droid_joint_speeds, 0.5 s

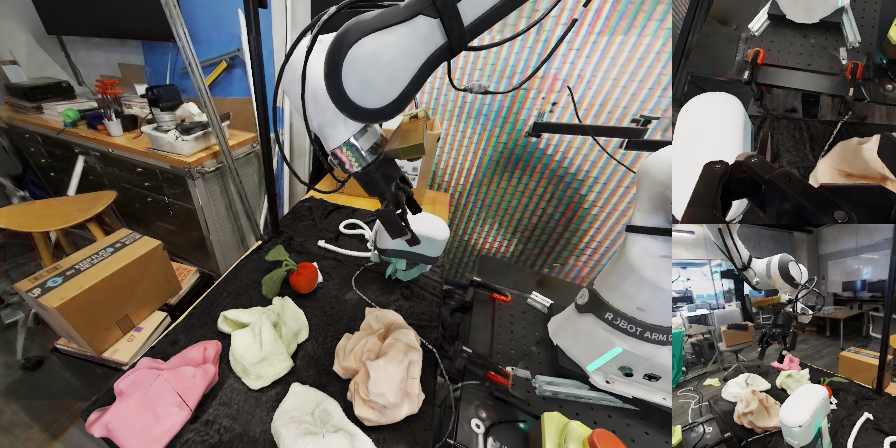R joints 12 8 6 -119 -4 88 7, 364 97 283, -59 -25 -77, -26 96 -12, 87. Camera 298 531 566, 40 -72 -56, -86 -50 3

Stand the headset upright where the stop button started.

[-0.09, 0.13, -0.08, 0.18, -0.12, -0.05, -0.16, 0.01]
